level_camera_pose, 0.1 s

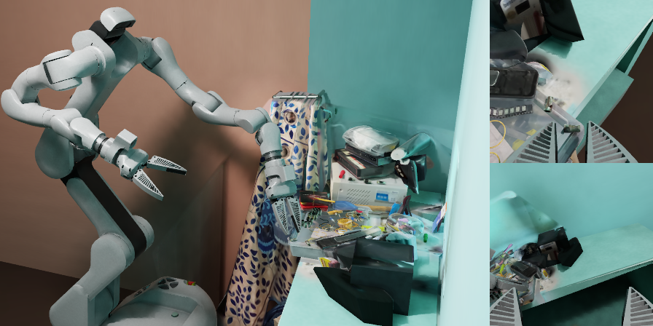R -219 615 1504, 87 38 -31, -43 28 -86, 119. L 156 819 1604, 23 82 -53, -92 1 -39, 34. Camera 916, 0 34 94, 100 0 0
R445654626587538469457528414119 L539705651523582447408501461034

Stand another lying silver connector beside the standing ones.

L539704650523581446408500461036
